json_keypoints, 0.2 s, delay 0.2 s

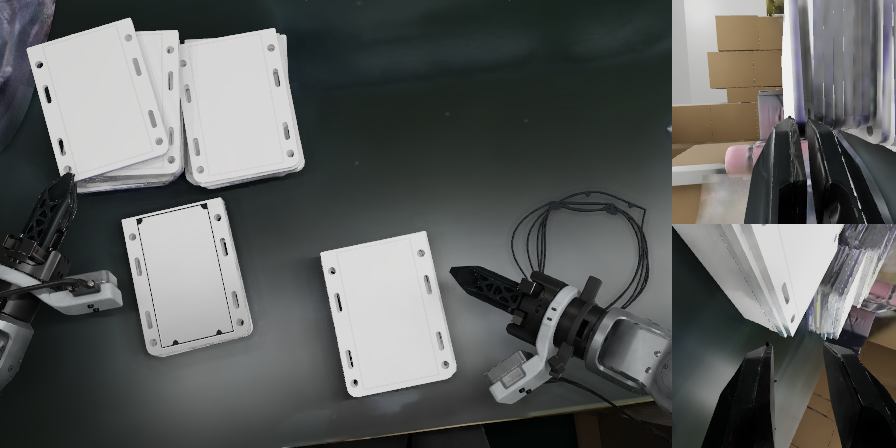R 227 -123 77, 48 74 -47, 11 48 87, 26. L 333 248 97, 91 -41 -10, -10 4 -99, 6. Camera 159 5 869, 16 -1 -99, -6 -100 0
{"right": {"points": [168.8, -211.9, 133.8, 224.3, -134.5, 57.2, 229.3, -112.1, 97.5]}, "left": {"points": [224.6, 297.9, 109.1, 331.9, 248.8, 83.9, 334.4, 247.9, 109.4]}}

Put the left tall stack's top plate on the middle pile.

{"right": {"points": [171.2, -203.8, 146.4, 227.1, -123.4, 73.3, 231.8, -102.5, 114.7]}, "left": {"points": [223.0, 298.2, 106.0, 331.3, 248.6, 88.3, 332.5, 248.3, 108.2]}}
